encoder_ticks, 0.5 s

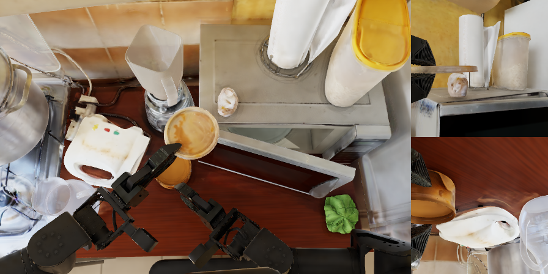R joints -30 -39 91 -122 51 39 12, 343 94 89, 58 68 -44, 37 27 89, 52. L joints -24 85 -60 -143 -32 16 23, 399 83 343, 68 -73 5, 3 -5 -100, 5. Camera 164 22 1084, 33 -1 -94, -3 -100 0
1702,1605,3081,665,2633,2494,2183,52,1779,3014,1361,416,1684,2230,2306,5

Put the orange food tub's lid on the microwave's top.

1576,1604,3182,659,2884,2425,2389,42,1665,2700,1492,544,1655,2274,1932,0
